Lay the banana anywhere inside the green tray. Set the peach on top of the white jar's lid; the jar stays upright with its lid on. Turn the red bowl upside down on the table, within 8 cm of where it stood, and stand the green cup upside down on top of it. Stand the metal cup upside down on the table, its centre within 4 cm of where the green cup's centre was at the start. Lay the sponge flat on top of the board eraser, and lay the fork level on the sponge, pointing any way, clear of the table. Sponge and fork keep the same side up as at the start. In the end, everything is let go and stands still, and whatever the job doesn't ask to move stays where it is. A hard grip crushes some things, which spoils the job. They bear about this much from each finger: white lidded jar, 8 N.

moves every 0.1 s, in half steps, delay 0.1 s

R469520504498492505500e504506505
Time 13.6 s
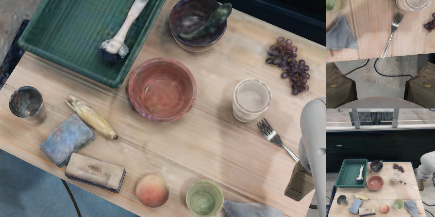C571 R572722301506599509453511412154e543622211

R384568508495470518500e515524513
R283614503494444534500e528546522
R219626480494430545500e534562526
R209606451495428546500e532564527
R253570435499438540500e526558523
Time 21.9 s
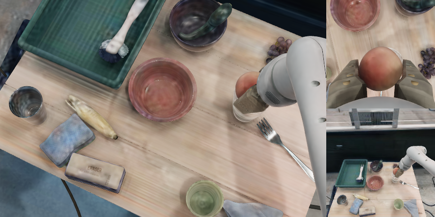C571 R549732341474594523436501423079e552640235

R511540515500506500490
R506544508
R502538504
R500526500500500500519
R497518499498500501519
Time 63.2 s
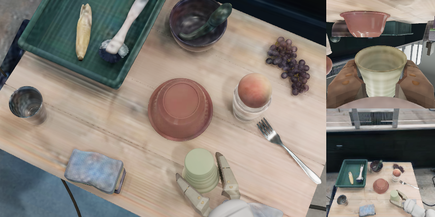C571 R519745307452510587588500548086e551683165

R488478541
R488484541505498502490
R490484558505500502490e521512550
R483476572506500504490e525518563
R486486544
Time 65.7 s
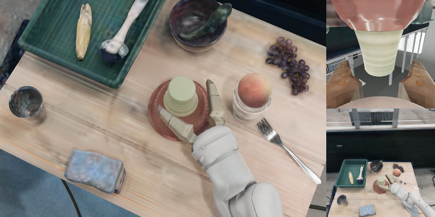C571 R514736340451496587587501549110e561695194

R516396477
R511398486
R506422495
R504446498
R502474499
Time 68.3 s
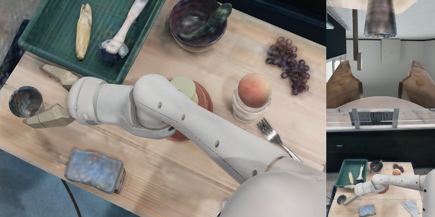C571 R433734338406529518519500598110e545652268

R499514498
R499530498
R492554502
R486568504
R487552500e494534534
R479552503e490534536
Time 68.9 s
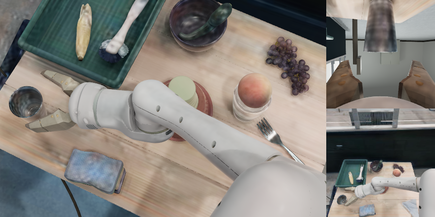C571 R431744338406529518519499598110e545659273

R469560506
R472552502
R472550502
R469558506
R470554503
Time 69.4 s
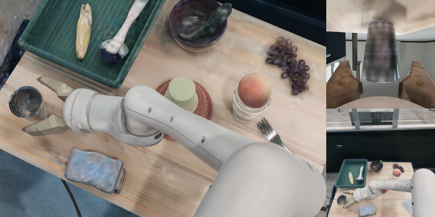C571 R424758340406529518519499598110e543669280

R477542502
R486526502498500501460
R489518501498500501460
R496510500500500500460
R498506501500500500460
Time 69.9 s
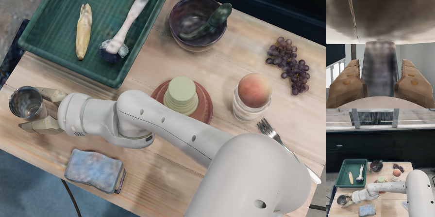C571 R421763340406529518518500598073e542676284

R500504500500502500460
R500504500500502500460
R502496499500500500460
R502488499
R502466499
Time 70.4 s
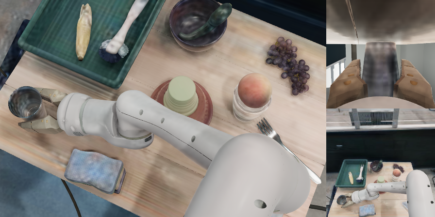C571 R421763340406529518519500598072e542675284

R500444500
R499444503
R500456504
R501476502543488493490
R501488502585476484490
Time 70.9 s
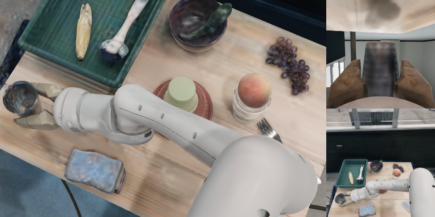C571 R420753340406529517514486598072e543670281

R502496504598474483490
R502496504598474483490
R501494502596474483490
R501494502596472483490
R501494502596472483490
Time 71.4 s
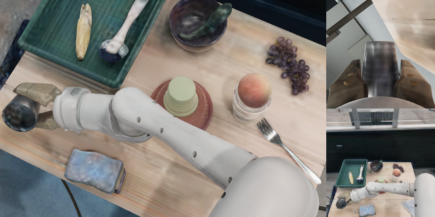C571 R421753340406529519482413547072e547679275

R500496504596474483490
R500494504596474483490
R501494502596472483490
R502494504596472483490
R502494504596474483490
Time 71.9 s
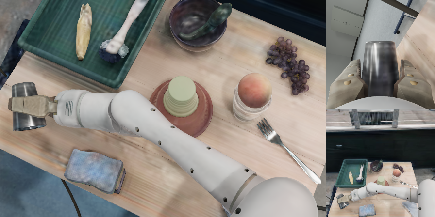C571 R420752340406528519466418454072e550691269

R500494504596474483490
R501494502596472483490
R501494502596472483490
R502494504596474483490
R500494504554486492490
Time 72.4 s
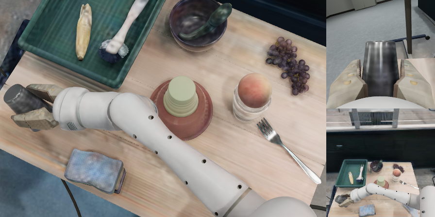C571 R420752340406528519479495402072e551701264

R502494504513498500490
R501494502
R501496502
R501496502
R501496502
hold
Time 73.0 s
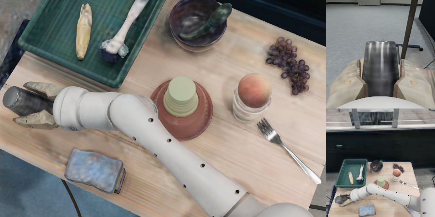C571 R420751340406526520480501402072e552704261

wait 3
R513490494
R524482486500502500490
R552464473501506502490
R572450464500508504490
R577452466502510504490
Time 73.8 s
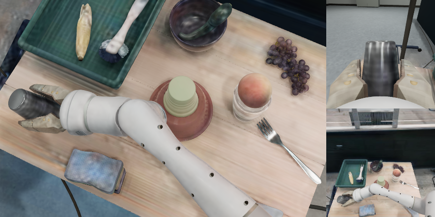C571 R429745335406524522477500403072e555702252

R569460472504508503490
R562462471502506504490
R541474483
R542480482501506502490
R552476473501506502490
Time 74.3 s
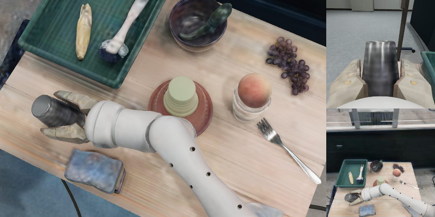C571 R442737329406522527472501404072e560699233

R565474469502508504490
R543482480
R545490479501506502490
R553492471501506502490
R566492467502508504490
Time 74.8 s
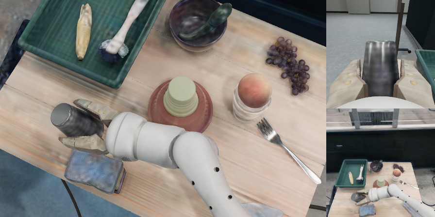C571 R455733322407519532467502406072e561698218

R544494477
R546496480500506504490
R556496474500506504490
R569496468502508504490
R547498478501506502490
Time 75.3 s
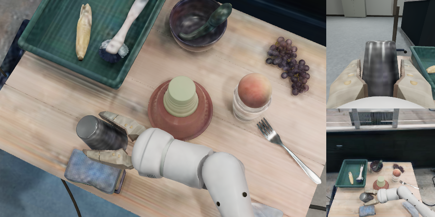C571 R468731315408516537463502407072e560699202

R547504478499506503490
R557508471500506504490
R569512468500508504490
R543508480499506503490
R542512480501506502490
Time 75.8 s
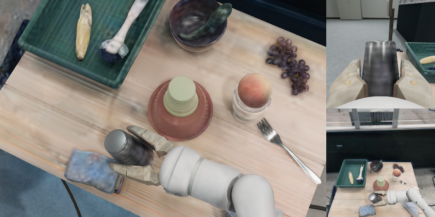C571 R481733309410514542458502409072e558701189

R551520472502506504490
R564526468500508504490
R543518478500506504490
R542518480500506504490
R551522472500504504490
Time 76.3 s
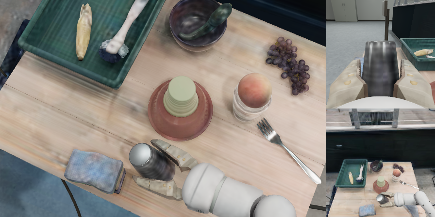C571 R493737303412510545454502411072e555704181

R562528468500506504490
R542520480499506503490
R539520479499506503490
R551524472502506504490
R562532468500508504490
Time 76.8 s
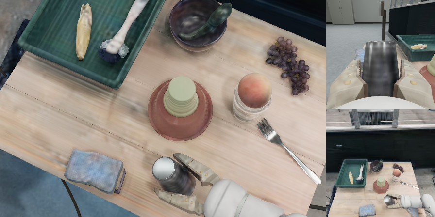C571 R506742297414508550450502413072e553707175

R552538473500506504490
R543544478
R523544487
R507536497
R497524499
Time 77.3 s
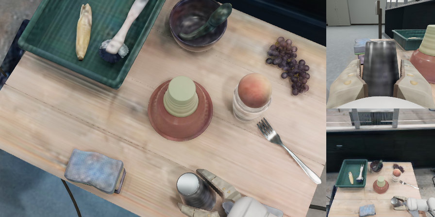C571 R515752292415506552448501415072e551711172

R497516499
R502508499
R503504496
R506502495500500500514
R512502492500500500513
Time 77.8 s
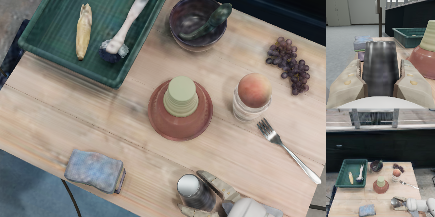C571 R515754292415506552448501415073e551712172

R517500490500502500525
R516502488498500501515
R524494484498500501517
R529488482500500500511
R540464477500500500508
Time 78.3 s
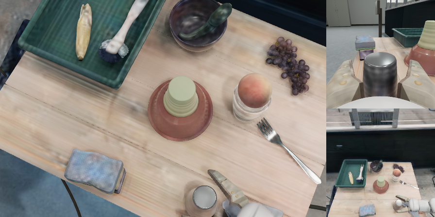C571 R520752289415505552448501415107e551710171

R546446472
R544424475
R536408478
R526398485501500497460e501420484
R515394491501500497460e500418487
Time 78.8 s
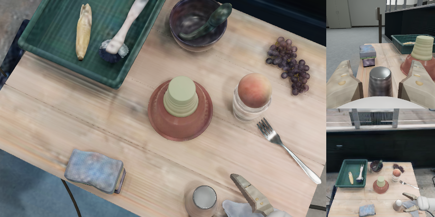C571 R529733283415504552448501415096e550699167

R506394495498500496460
R504392498499500498460
R502394499499500498466
R500400500499500498482
R500426500501500497495
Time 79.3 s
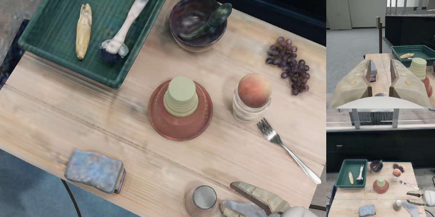C571 R530707283415505552448500415031e549683165

R500450500
R500476500e497472499
R500490500e500480500
hold
hold
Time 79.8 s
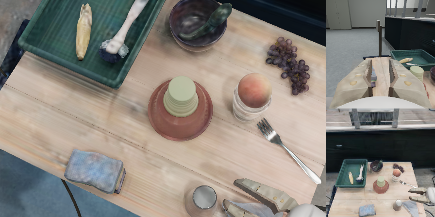C571 R530700282415506552448501415031e549677165

hold
R500512504495500498500e503496505
R499538516483498492500e512492521
R501576530470496483500e522484543
R504606542461494474500e532476567
R513630547451494466500e536468587
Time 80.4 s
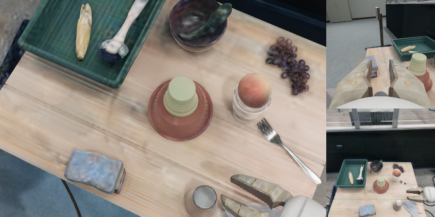C571 R530715288416525548449490415031e552674174

R527642547445494458500e538464604
R545644545443494449500e536460618
R566636546447498443500e530458625
R585620549451500439500e521456629
R600596552456502435500e513456631
